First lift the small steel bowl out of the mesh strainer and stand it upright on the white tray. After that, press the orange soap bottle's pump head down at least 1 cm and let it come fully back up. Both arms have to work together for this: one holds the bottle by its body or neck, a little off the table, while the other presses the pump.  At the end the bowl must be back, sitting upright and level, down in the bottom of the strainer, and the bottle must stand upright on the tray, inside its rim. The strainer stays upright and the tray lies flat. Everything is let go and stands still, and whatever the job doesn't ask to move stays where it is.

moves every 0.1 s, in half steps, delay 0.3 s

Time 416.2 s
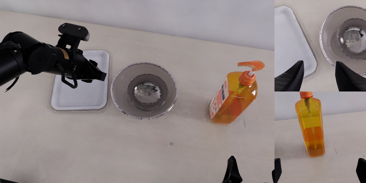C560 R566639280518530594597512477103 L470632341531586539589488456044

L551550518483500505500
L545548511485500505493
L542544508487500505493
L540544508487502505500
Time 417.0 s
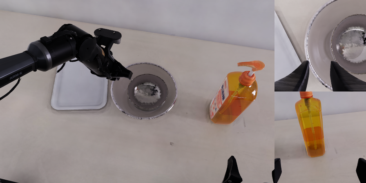C560 R566639280518530594597512477103 L483648348525594525589488456030

L518516498494500501500
L520518498494500501500
L520518498494500501500
L518518498494500501500
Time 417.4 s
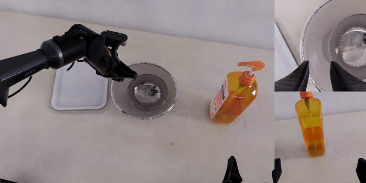C560 R566639280518530594597512477103 L485652350523595522589488456030

L518518498494500501500
L514512497
L511508496
L509504494
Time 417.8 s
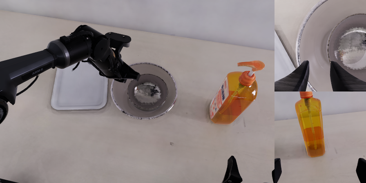C560 R566639280518530594597512477103 L487654350522596520589489456030

L509502494
L509502494
L509502494
L507502496
L505502497
hold
